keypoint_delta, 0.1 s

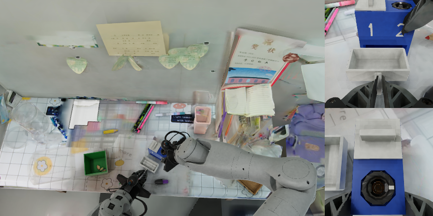R 1 1169 309, -39 89 23, 51 0 86, 44. L -82 1189 244, 43 55 71, 86 -1 -51, 8. Camera 1227, -1 91 41, 100 1 0

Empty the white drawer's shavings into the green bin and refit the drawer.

R500500500507500512493500488 L504502499493502504507502496
